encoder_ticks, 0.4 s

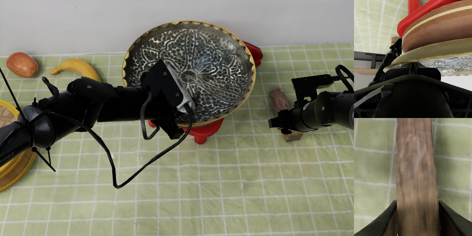R joints 0 104 -50 4 16 -5, 379 -284 25, 39 5 -92, 12 -99 0, 37. L joints -29 97 -63 -78 30 96, 337 -34 185, 33 -77 -55, 92 39 0, 5. Camera -11 -2 709, 52 -1 -86, -3 -100 -1
2051,3235,1474,2094,2233,1987,37,1714,3155,1334,1161,2392,3144,5

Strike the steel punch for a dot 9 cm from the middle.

2091,2999,1450,2105,2405,2046,0,1716,3159,1341,1163,2388,3141,0
